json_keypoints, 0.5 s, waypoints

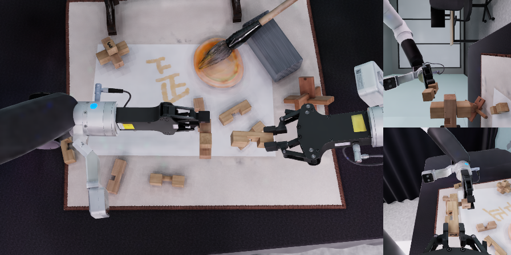R 343 -118 180, 0 96 -28, 99 -4 -14, 17. L 391 -12 138, -5 -100 -1, -1 1 -100, 17. Camera 143 -5 860, 31 1 -95, -3 -100 -2
{"right": {"points": [342.4, -233.6, 213.7, 324.2, -117.5, 183.1, 361.1, -119.1, 177.8]}, "left": {"points": [396.4, 108.4, 138.6, 390.6, -11.4, 119.4, 391.1, -11.6, 156.6]}}

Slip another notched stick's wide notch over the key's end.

{"right": {"points": [360.7, -241.1, 226.0, 348.0, -124.9, 197.2, 367.8, -125.2, 194.4]}, "left": {"points": [391.7, 42.7, 140.3, 385.7, -77.1, 130.3, 386.0, -77.1, 150.3]}}
